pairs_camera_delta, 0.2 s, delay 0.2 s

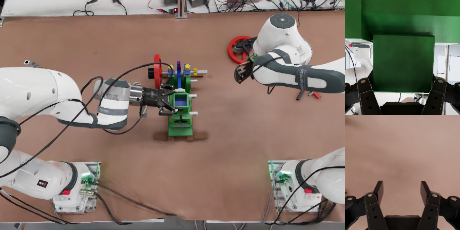R 333 -161 935, 3 34 94, 94 -33 9, 60. L 41 -59 894, 95 10 29, -1 -93 36, 69. Camera 1042, -3 -33 -94

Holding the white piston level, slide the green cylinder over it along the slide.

R: position x=+0 y=+0 z=+0 grip=-1 | L: position x=-1 y=-12 z=+4 rotation rx=+2.6 ry=+0.1 rz=-1.2 grip=-41
